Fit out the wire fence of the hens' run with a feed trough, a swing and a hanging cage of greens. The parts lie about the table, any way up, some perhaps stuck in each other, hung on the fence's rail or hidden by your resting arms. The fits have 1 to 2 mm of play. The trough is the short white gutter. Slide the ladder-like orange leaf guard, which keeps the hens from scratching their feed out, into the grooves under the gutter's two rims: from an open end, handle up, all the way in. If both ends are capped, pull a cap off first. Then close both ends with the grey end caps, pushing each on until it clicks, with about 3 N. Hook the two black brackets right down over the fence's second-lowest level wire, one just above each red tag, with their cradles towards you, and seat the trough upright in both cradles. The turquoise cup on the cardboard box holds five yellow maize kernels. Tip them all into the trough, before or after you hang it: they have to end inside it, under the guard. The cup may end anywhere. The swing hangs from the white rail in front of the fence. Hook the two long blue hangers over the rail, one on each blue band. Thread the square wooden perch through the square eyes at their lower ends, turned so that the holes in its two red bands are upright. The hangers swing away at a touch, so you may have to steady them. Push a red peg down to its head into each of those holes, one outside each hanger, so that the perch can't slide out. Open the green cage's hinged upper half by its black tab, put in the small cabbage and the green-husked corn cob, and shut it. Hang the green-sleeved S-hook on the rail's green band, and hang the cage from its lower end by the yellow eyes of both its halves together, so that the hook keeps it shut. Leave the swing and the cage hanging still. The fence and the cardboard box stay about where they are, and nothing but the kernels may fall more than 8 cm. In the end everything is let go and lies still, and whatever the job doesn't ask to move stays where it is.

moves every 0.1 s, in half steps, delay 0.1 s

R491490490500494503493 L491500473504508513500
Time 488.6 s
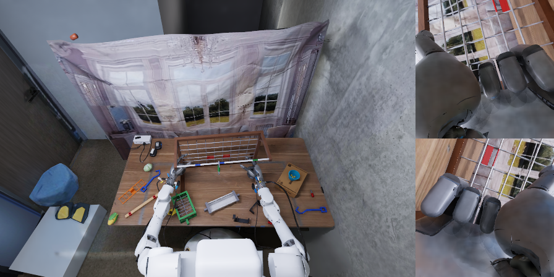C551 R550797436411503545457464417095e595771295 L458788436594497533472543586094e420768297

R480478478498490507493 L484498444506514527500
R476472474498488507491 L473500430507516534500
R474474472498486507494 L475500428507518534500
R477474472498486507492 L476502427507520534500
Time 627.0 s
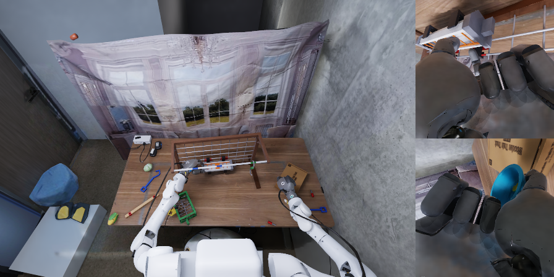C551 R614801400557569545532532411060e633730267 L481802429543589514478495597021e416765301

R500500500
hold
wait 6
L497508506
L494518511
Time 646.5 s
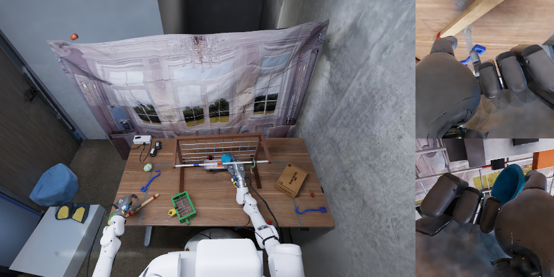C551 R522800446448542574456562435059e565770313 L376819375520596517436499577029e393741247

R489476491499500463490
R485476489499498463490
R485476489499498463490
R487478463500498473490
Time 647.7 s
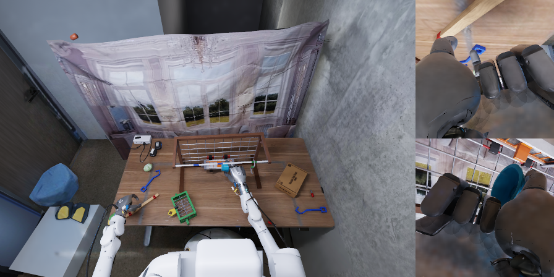C551 R521791423472563572488572432059e580779280 L376819375520596517436499577029e393741247

R527510426492502486490e544490432
R514508447496502490490
R519510453495502491490
R535512446491504487490
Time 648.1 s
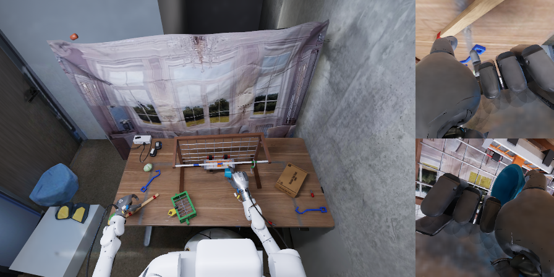C551 R526792413478568570493571430059e586777270 L376819375520596517436499577029e393741247

R545514437489506483490
R527510456495502488490
R533510462492502488490
R550514460489504483490
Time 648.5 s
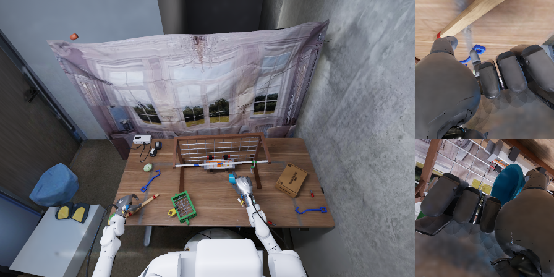C551 R533793403487573567497567426059e591775261 L376819375520596517436499577029e393741247

R560514456488506481490
R539512469492504488490
R542510475491504487490
R556514473488506481490
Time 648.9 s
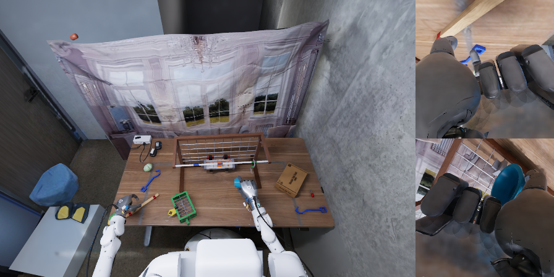C551 R542796397497579562501562421059e597771255 L376819375520596517436499577029e393741247

R569512472485506478490
R542508480491504487490
R542506486492504488490
R557514485487504482490
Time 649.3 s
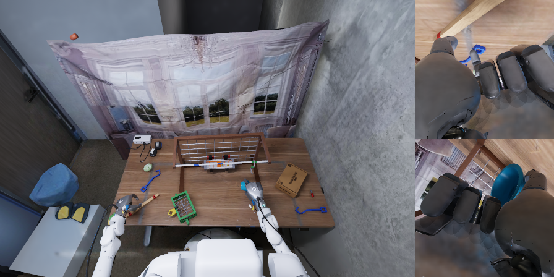C551 R553798393508583555505555417059e603767252 L376819375520596517436499577029e393741247

R571514486485506478490e544470500
R571512489485506478490
R571512492485504478490
R571512494487504480490
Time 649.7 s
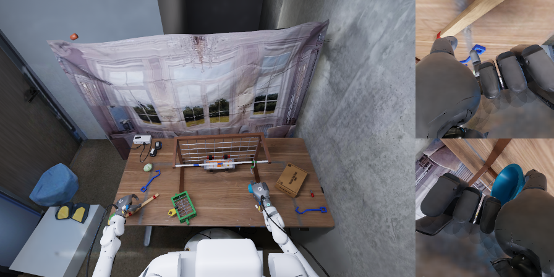C551 R566801391522586545509545411059e610762253 L376819375520596517436499577029e393741247

R572510502487504480490
R572512504485504478490
R575510507485506478490
R574508513485506478490
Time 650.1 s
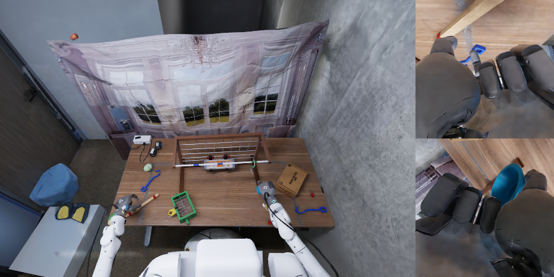C551 R581803390536586535512533407059e616757257 L376819375520596517436499577029e393741247

R574508516487504477490
R573506517488504478490
R571508519488504478490
R573508523487504477490
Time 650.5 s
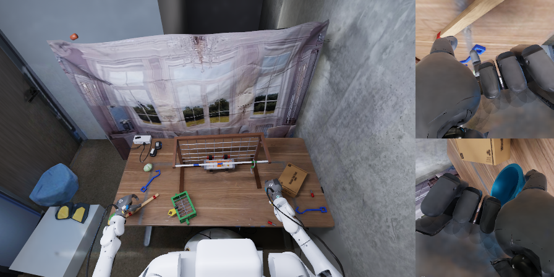C551 R595805393550583526513522403059e620754263 L376819375520596517436499577029e393741247

R573506523487504477490
R570506526488504478490
R570508528490502477490
R567508528488502475490
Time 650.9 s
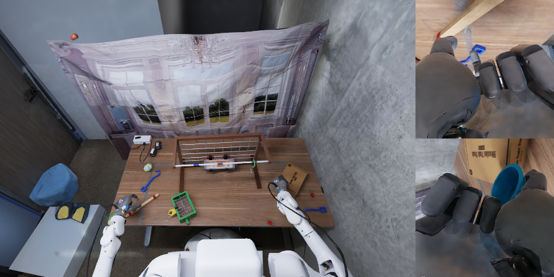C551 R609807397563576517513512402059e624750272 L376819375520596517436499577029e393741247

R567506531488504475490
R565504535490504474490
R562504535491502476490
R559504538493502474490
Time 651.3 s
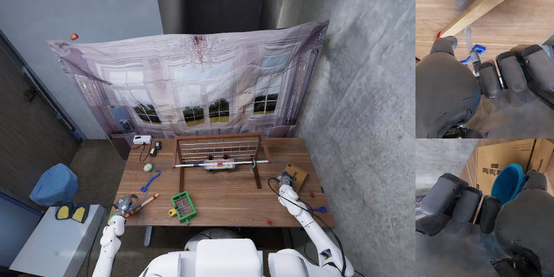C551 R623808404576565510512502401059e625748281 L376819375520596517436499577029e393741247

R561502542496502472490
R549502539497502476490
R538502536498502477490
R531500537501502477490
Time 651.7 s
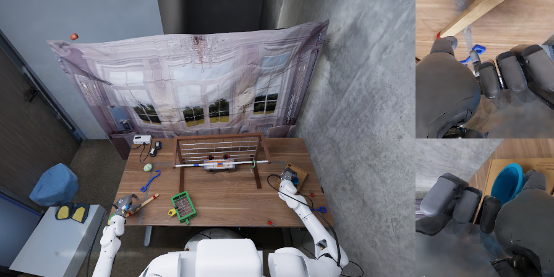C551 R634808411586550508511497401059e623749290 L376819375520596517436499577029e393741247

R524502532501502480490
R517502525501500486490
R510500520503500486490
R506498519505500487490
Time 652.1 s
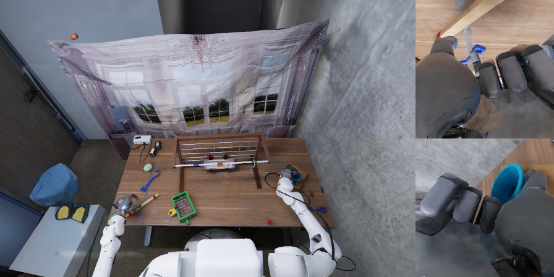C551 R639807417592538508510497400059e620751296 L376819375520596517436499577029e393741247

R499504514505500490490
R499500514506500492490
R499500514506500492490
R501500513505500490490
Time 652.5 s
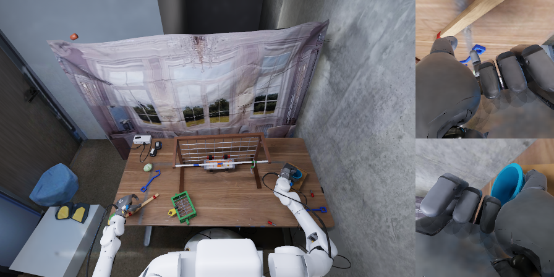C551 R639807421595531509509501400059e618753298 L376819375520596517436499577029e393741247

R501502513503500492490
R500502506
hold
hold
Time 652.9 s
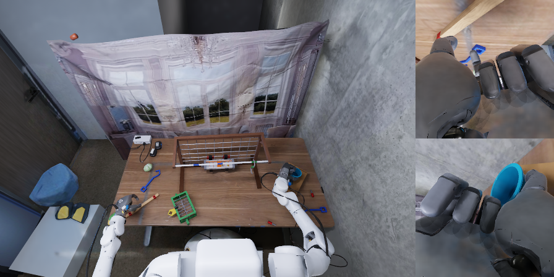C551 R639807423596527510509503400059e616754299 L376819375520596517436499577029e393741247

hold
R500510500
R500520500
R499518499
R500516497
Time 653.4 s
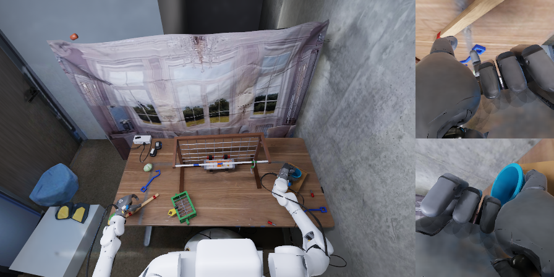C551 R640808423596526510509503400059e615755299 L376819375520596517436499577029e393741247

R500516500
R499520499
R499518499
R500516500
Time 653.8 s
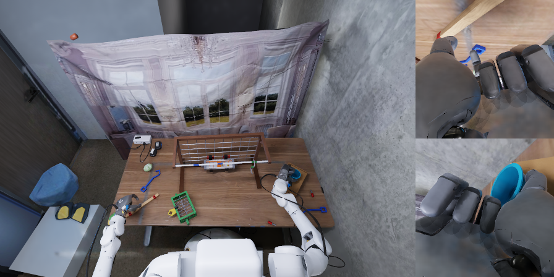C551 R640811422596526510509503400059e614756299 L376819375520596517436499577029e393741247

R500516500
R500512500
R500506500
hold
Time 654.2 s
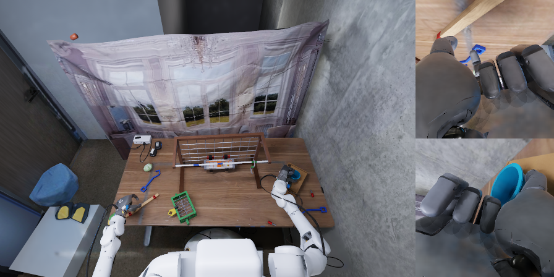C551 R640814422596526510509503400059e613757300 L376819375520596517436499577029e393741247

R500502500500502500519
R499502499500502500519
R499502499500500500517
hold
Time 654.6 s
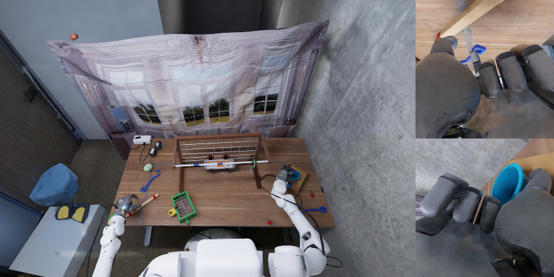C551 R640814423596526509509503400072e613757300 L376819375520596517436499577029e393741247

hold
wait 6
R475496499
R452490498
R441486498501502504500
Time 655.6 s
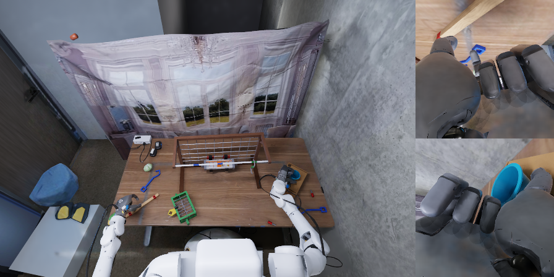C551 R637813422596526509508503400074e612758300 L376819375520596517436499577029e393741247

R448478496505506509500
R475468493512512519500
R500462489514518527500
R522462483516522529494
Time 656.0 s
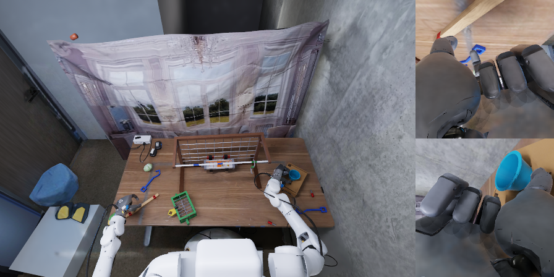C551 R629809420594535504502508400074e611759299 L376819375520596517436499577029e393741247

R526464484517520528494
R528472483517520528495
R528476483517522528500
R530480483516522529500
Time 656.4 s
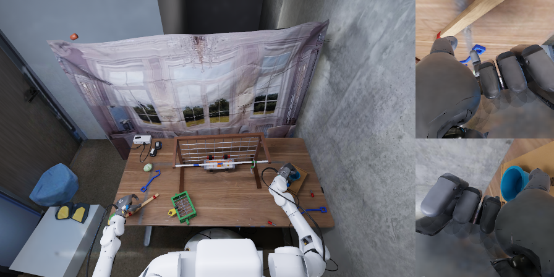C551 R633803417585553497485518403068e612759295 L376819375520596517436499577029e393741247

R530484483516522529500
R535486482516522529494
R533490483516522529494
R536490483517522528495
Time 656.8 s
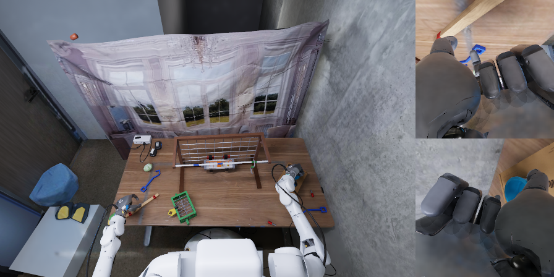C551 R639801413571570491466523409062e612761292 L376819375520596517436499577029e393741247

R536492483517522528500
R538496482516522529500e502502485
R538498482516520529500e501502486
R539498483516520526495
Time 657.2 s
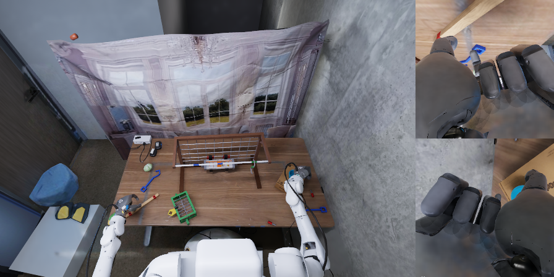C551 R645800410553584491448524418058e611762289 L376819375520596517436499577029e393741247

R538502482517522528495
R539506483516522529495
R542510480516522529500
R542510480516522529500
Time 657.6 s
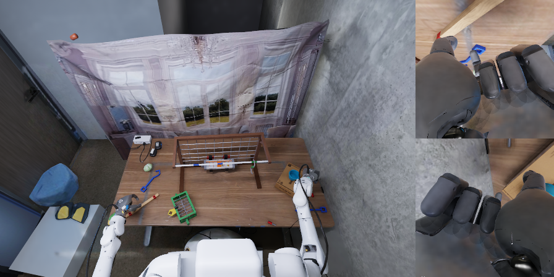C551 R651801407534594495432521429050e609764287 L376819375520596517436499577029e393741247

R540514479516524529500
R539516480516524529495
R538518482516522529495
R538518482516522529495
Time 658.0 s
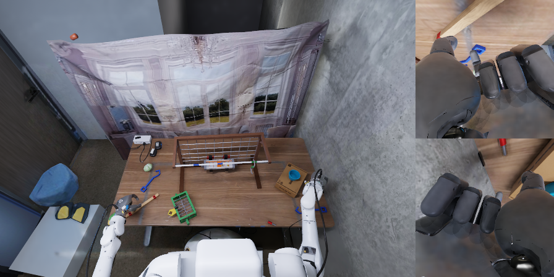C551 R658805403514599502419512442045e606767286 L376819375520596517436499577030e393741247

R539520483517522528500
R539524483517522528500
R538526482516524529500
R536526483514522527494
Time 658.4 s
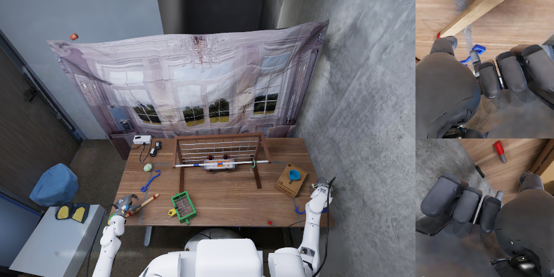C551 R664810400494599512410500456041e603769286 L376819375520596517436499577030e393741247

R529524487513518523494
R523520490511514517500
R519518494508512514500
R514514495508510512500
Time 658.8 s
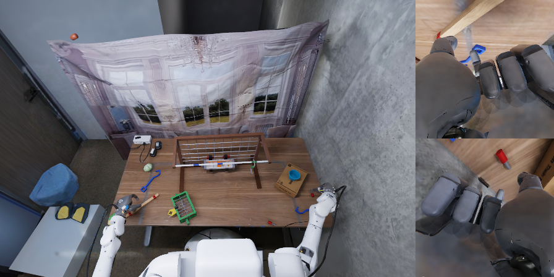C551 R669815397482596521407490466034e601770287 L376819375520596517436499577030e393741247

R511512498507508510500
R509510498505506509500
R510508499505506509500
R509510498505506509500
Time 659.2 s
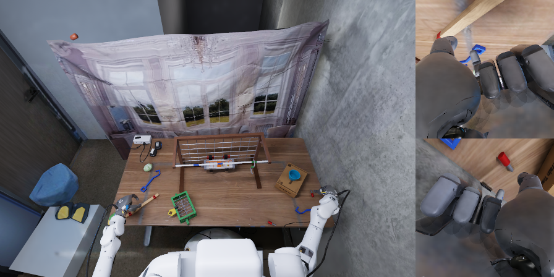C551 R671818396477594526406485470034e600770287 L376819375520596517436499577030e393741247

R509510498505506506500
R506504500504502504500
hold
R503498503
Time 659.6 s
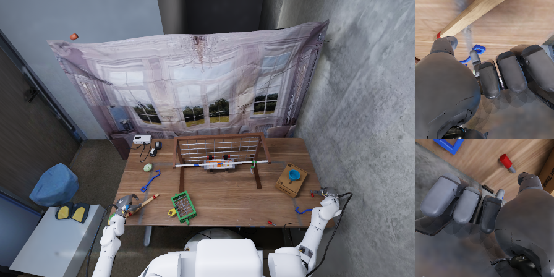C551 R672819395474592528406482472034e600770288 L376819375520596517436499577030e393741247

hold
hold
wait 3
R499528499501506499500
R499560499501512499500
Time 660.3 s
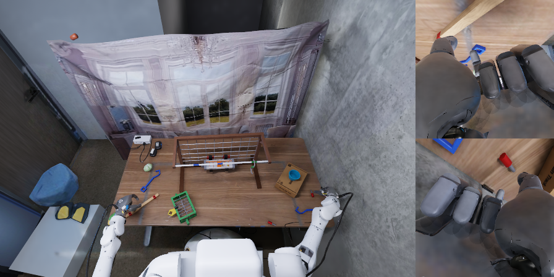C551 R673820396474592530405482473034e599771288 L376819375520596517436499577030e393741247

R490564495500512503500
R489548502500506503500
R493536510
R490534509
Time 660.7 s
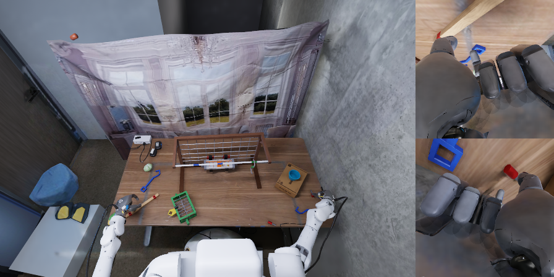C551 R672830396476592532404483479034e595772290 L376819375520596517436499577030e393741247

R487528509
R490518507
R491512505
R494508503500500500484
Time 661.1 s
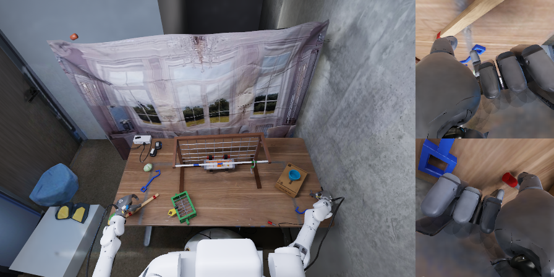C551 R671834397476592532404482479034e595772291 L376819375520596517436499577030e393741247

R496508501500500500484
R496506501499500501478
R496504501499500501484
R496502501500500500492
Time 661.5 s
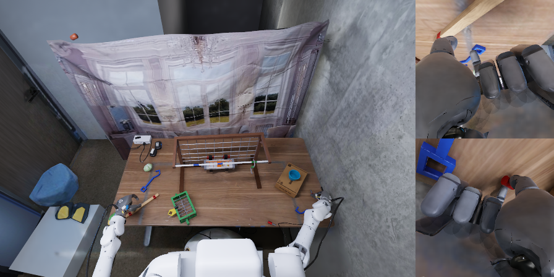C551 R671835397476592532404482479011e594772292 L376819375520596517436499577030e393741247

R497502500500500500492
R497502500500500500492
R499474499
R499448499
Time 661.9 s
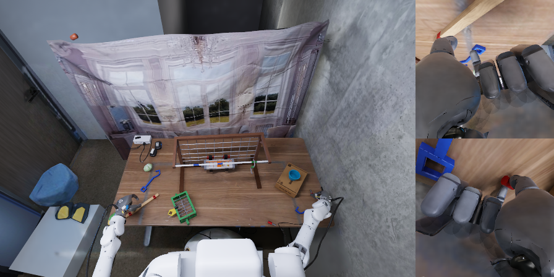C551 R671834397476592532404482479011e594772292 L376819375520596517436499577030e393741247

R501430501
R503428500
R503456500e517494489
R503484500e512496492
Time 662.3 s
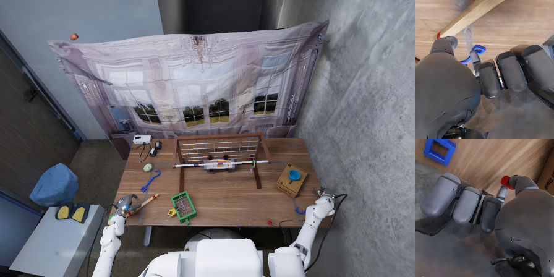C551 R670822398475591532404482479011e595772290 L376819375520596517436499577030e393741247

R500502497
hold
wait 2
R470492497500492500492
R444482495501484499492
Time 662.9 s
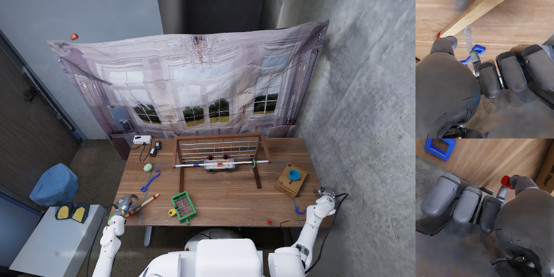C551 R670821397475592532404482478011e596772289 L376819375520596517436499577030e393741247

R428480496503478497492
R451488497501486499492
R451488494500486497492
R438484495501482499492
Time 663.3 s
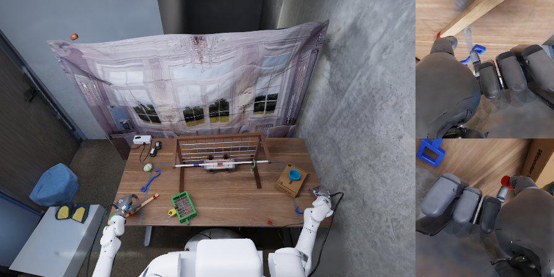C551 R659818397473592530407483467011e594774282 L376819375520596517436499577030e393741247

R427482494501480499492
R449490495501486499492
R451490497501486499492
R438488495501482499492
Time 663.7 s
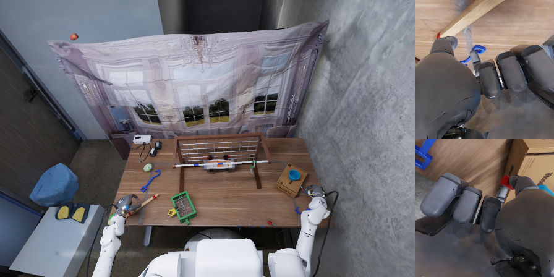C551 R647815396471592528411485457011e593775276 L376819375520596517436499577030e393741247

R424486497503478497492e500500462
R448492496501486499492e503498470
R451496494501486499492
R438492495501482499492
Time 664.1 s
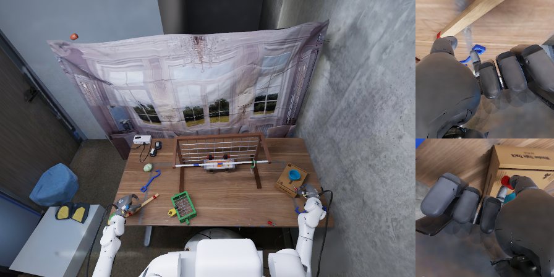C551 R635812395469592525417486446011e593775271 L376819375520596517436499577030e393741247

R424490494501478499492
R448494496501486499492
R448496496501486499492
R435494494503482497492
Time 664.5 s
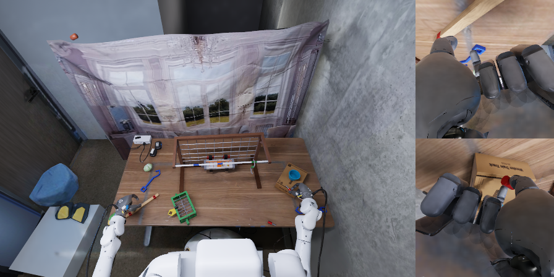C551 R624811395467592522423488437011e592775266 L376819375520596517436499577030e393741247

R422494495503478497492
R446498495501486499492
R448498496501486501492
R436496496503482500492
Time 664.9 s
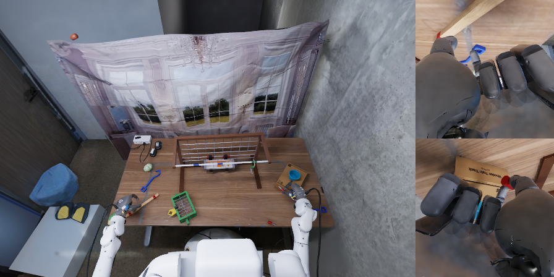C551 R612810394466592520431490428011e591775263 L376819375520596517436499577030e393741247

R422496495501478499492e508494482
R446498495501484499492e509494486
R448500496501484499492
R436500496501482499492
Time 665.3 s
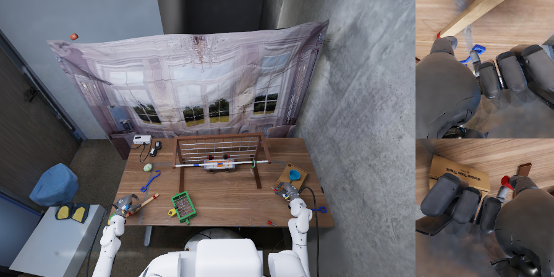C551 R600809393464592516440491420011e592774261 L376819375520596517436499577030e393741247

R422498495503478497492
R448498496501486499492
R448502496501486499492
R436502496503482497492
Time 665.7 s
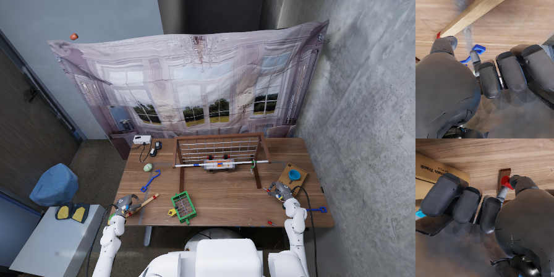C551 R588809392464592513450493414011e592774259 L376819375520596517436499577030e393741247

R422502495503478497492
R448500496501486499492
R449502498503486500492
R438504497501482499492e511496503
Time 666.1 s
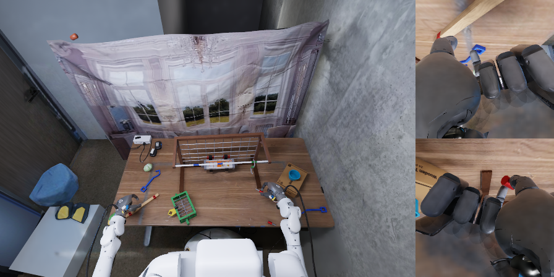C551 R576810392463592510460495408011e592774259 L376819375520596517436499577030e393741247

R425506496501478499492e512496508
R448504496501484499492
R448504499503486500492
R438506500504482499492
